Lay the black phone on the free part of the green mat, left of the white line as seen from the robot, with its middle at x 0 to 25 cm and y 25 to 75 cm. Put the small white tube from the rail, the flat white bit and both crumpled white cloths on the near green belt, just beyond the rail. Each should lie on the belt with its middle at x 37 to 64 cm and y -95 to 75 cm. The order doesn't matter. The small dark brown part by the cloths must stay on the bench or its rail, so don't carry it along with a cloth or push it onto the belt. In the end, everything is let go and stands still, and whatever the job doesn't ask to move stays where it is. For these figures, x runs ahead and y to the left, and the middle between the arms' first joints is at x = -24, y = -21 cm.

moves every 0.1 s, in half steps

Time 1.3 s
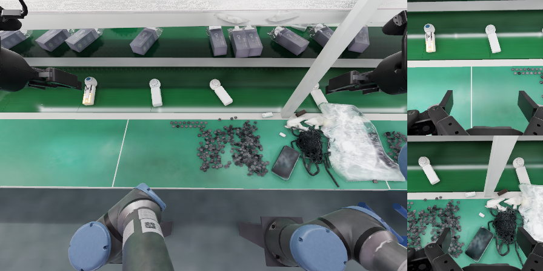C564 R589590329500589545600500499088 L408585330500587549600501498087

R508510504499494498477
R515520508497488497477
R536548518494474494478
R550566523491462492493
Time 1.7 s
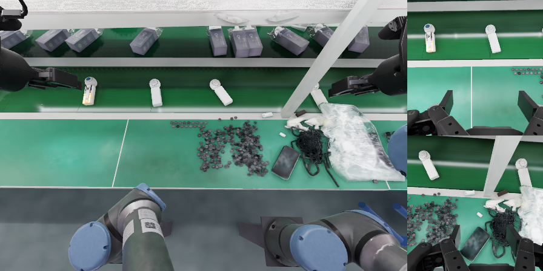C564 R591593330499590543600498506065 L408585330500587549600501498087

R572594533487448487500
R580604536487440486500
R587614540486436484500
R587614540487436486500
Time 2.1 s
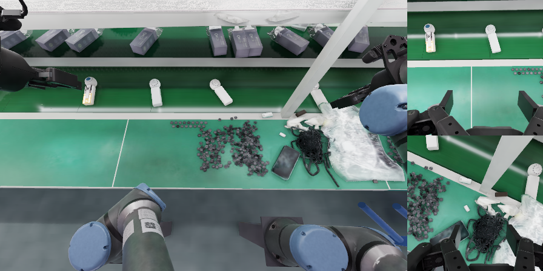C564 R607613337492594533589491545064 L408585330500587549600501498087

R589614539485436486500
R589614539485436486500
R588612542487434486500
R584612543487434486500
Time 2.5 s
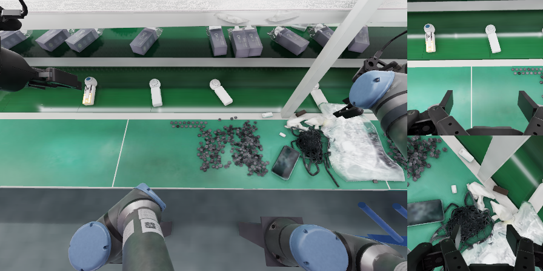C564 R622634344490597521562490577064 L408585330500587549600501498087

R577616548486434484500
R572616551486434484500
R561622562486432484500
R554620566484434484500
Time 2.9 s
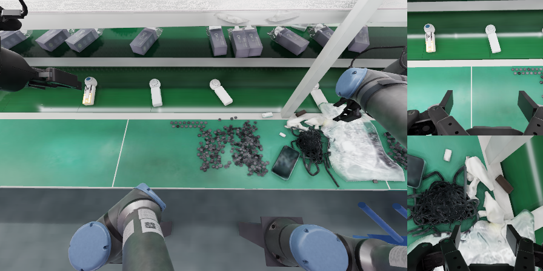C564 R634652352493599510529493595064 L408585330500587549600501498087

R537610566487442486500
R527598561487448487500
R515568544493464492500
R510546530494474496500
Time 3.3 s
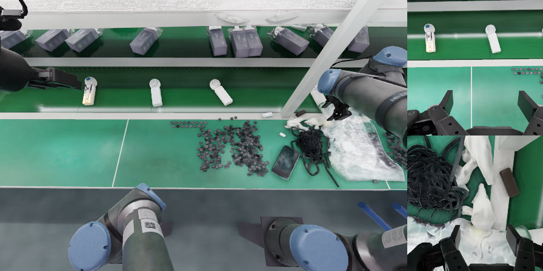C564 R639671363500600500495500600064 L408585330500587549600501498087

R504518513499490498500
R501508508
hold
hold
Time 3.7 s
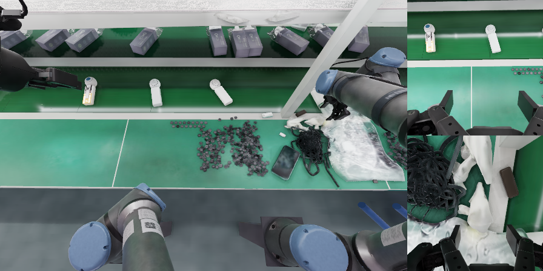C564 R640673364500600500492500600064 L408585330500587549600501498087

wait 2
R500510500
R499522498
R499544498
R499558496
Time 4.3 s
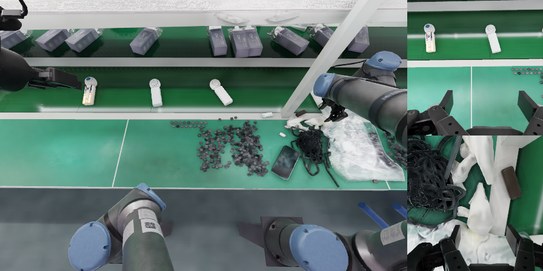C564 R640676364500600500492500600064 L408585330500587549600501498087

R499558498
R499550498498502501500
R499534498
R499524498
